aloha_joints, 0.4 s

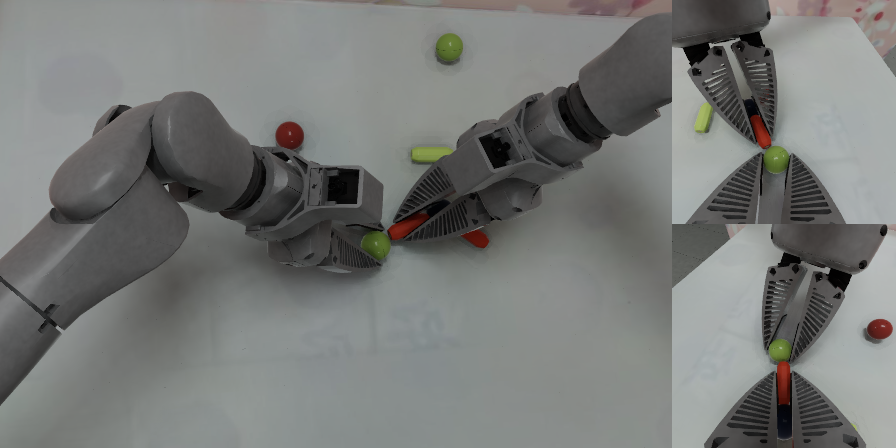R joints 7 -42 -79 -79 14 -6 68, 466 -44 29, -18 50 -85, 94 34 0, 16. L joints 9 43 62 -92 -10 22 -63, 447 5 22, -10 -58 -81, -99 15 1, 33. Camera 285 132 799, 23 -11 -97, -8 -99 9
[0.151, 0.757, 1.082, -1.614, -0.171, 0.388, -1.105, 0.27, 0.129, -0.729, -1.372, -1.374, 0.241, -0.110, 1.185, 0.14]

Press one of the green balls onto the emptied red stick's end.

[0.120, 0.763, 1.113, -1.612, -0.195, 0.386, -1.086, 0.00, 0.129, -0.729, -1.372, -1.374, 0.241, -0.110, 1.184, 0.00]
